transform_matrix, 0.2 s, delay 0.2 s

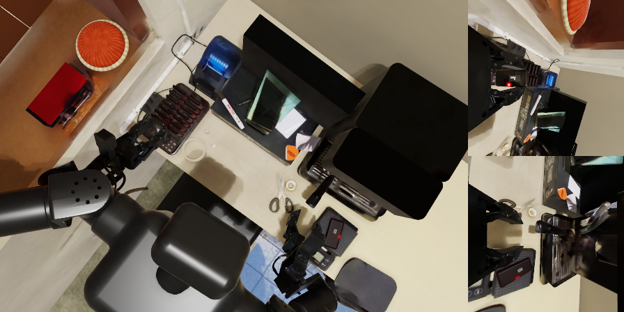R 262 -245 68, 65 7 -76, 11 -99 1, 61. L 198 310 169, 87 -2 -50, 11 -97 23, 49. Camera 212 23 1182, 6 4 -100, 62 -79 0
right matrix: 0.751 0.107 0.652 0.262 0.085 -0.994 0.066 -0.245 0.655 0.006 -0.756 0.068; gripper: 0.061
left matrix: 0.487 0.111 0.866 0.198 0.255 -0.967 -0.019 0.310 0.835 0.230 -0.499 0.169; gripper: 0.049

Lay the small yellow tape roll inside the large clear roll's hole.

right matrix: 0.771 0.026 0.636 0.273 0.018 -1.000 0.019 -0.195 0.637 -0.003 -0.771 0.065; gripper: 0.059
left matrix: 0.221 0.131 0.966 0.177 0.173 -0.980 0.094 0.332 0.960 0.147 -0.240 0.156; gripper: 0.030
